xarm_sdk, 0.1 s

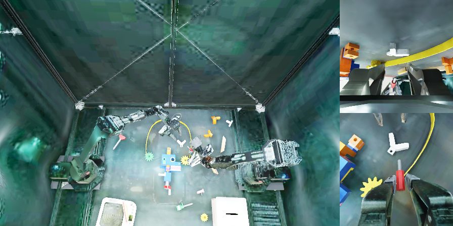R 107 -129 78, 52 38 -76, 59 -81 0, 11. L 204 -47 54, -56 -57 -61, 70 -71 2, 35. Camera -226 20 1231, 44 -2 -90, 1 -100 2
right.set_servo_cartesian([107.2, -129.0, 78.0, 179.9, -40.1, 36.1])
right.set_gripper_position(177)
left.set_servo_cartesian([204.2, -47.0, 54.0, 177.9, 52.7, 43.1])
left.set_gripper_position(564)

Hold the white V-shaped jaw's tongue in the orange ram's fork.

right.set_servo_cartesian([107.2, -129.0, 78.1, 179.9, -40.1, 36.0])
right.set_gripper_position(0)
left.set_servo_cartesian([191.5, -47.2, 27.3, 180.8, 52.4, 45.4])
left.set_gripper_position(559)
